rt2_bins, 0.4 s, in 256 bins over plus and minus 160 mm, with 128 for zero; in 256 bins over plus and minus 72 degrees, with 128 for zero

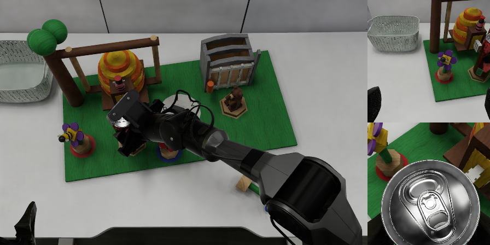R 335 132 119, 34 60 -73, 86 -50 -1, 57. L 110 307 268, 86 0 -51, 0 -100 1, 100. Camera -1 -8 889, 41 1 -91, 2 -100 0

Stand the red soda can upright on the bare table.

0 135 99 177 132 133 119 215 128 128 128 128 128 128 0
